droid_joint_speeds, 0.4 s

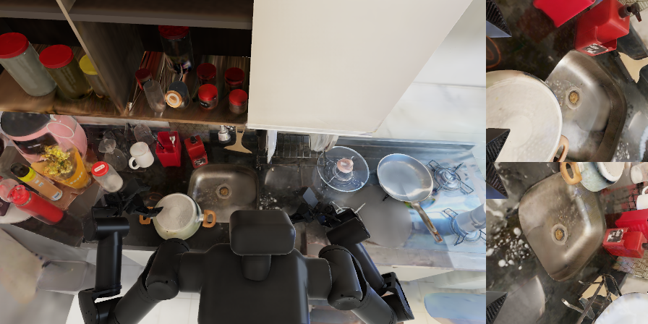R joints 19 -42 -4 -153 -16 63 37, 339 -136 154, 45 58 -67, 81 -58 4, 103. L joints 28 36 41 -125 -2 32 -79, 335 401 145, 45 -47 -76, -79 -61 -9, 103. Camera -107 37 1271, 49 1 -87, 5 -100 2

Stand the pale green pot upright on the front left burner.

[-0.47, -0.03, 0.59, 0.02, 0.03, 0.22, -0.11, 0.00, 0.01, 0.16, -0.02, 0.21, 0.01, -0.27, -0.12, 0.00]
